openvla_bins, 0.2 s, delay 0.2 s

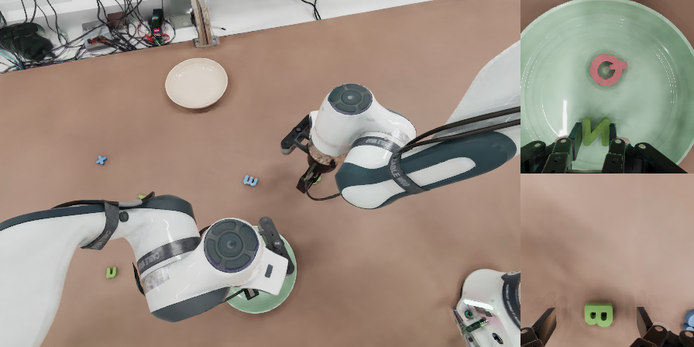R 152 11 788, 0 39 92, 65 -70 29, 84. L -45 232 676, 0 38 92, 43 83 -35, 28. Camera 747, 0 -38 -92

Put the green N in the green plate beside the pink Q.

128 128 128 128 128 128 133 128 128 128 128 128 128 136
